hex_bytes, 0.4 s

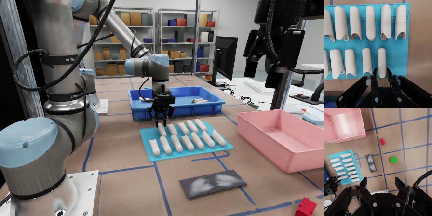R 204 98 384, -7 100 0, 1 0 -100, 87. L -4 414 807, 1 100 -4, -97 0 -23, 34. Camera 448, 0 37 93, 100 -1 0

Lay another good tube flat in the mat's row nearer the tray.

8008008008008008000138047FD71A8018017F99E6
